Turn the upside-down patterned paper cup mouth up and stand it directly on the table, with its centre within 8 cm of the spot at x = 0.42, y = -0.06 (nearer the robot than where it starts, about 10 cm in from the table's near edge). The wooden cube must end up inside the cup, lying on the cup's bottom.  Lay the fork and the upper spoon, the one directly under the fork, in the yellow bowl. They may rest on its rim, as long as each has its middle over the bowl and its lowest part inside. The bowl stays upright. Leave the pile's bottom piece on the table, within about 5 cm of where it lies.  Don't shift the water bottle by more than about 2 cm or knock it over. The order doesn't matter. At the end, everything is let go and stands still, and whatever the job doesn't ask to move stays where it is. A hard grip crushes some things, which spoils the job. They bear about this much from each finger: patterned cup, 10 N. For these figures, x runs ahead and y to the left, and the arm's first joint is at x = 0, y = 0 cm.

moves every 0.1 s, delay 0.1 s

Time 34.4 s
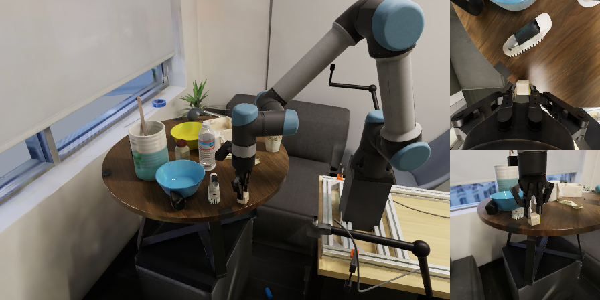C531 R515670465501600500542500591028

R500474505
R500474506
R500473507
R500475507
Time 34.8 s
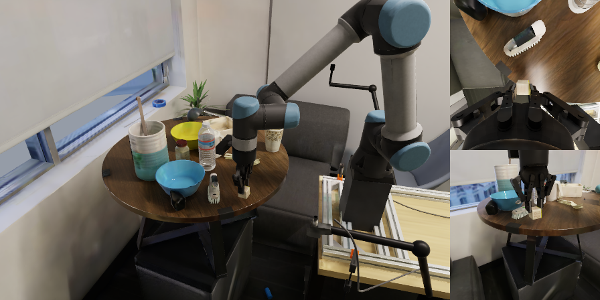C531 R515666466501600500542500591028

R500475507
R500474507
R500479506
R499484505
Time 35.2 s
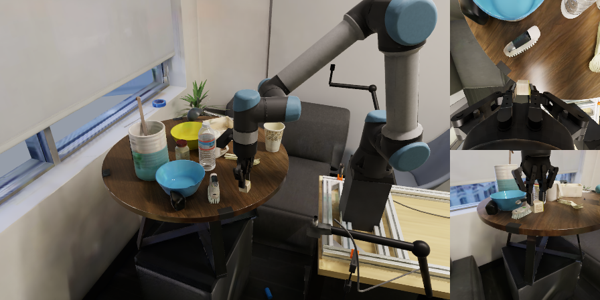C531 R516661467501600500542500591028

R499489503
R498492502
R498494501
R498495501
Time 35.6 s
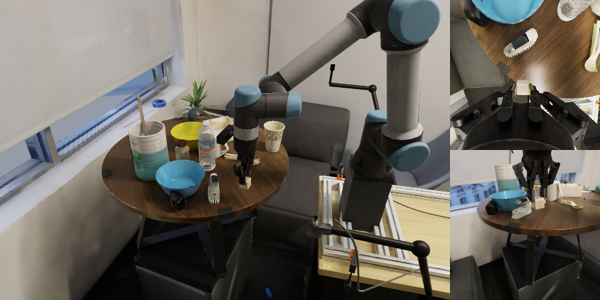C531 R516658468500600500542500591028

R498496501
R499498500
hold
hold
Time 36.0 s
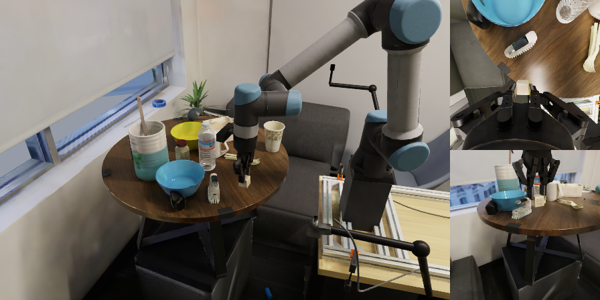C531 R515657468500600500542500591028

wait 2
R500500507
R499495528
R500488559
R506480594
R515473625
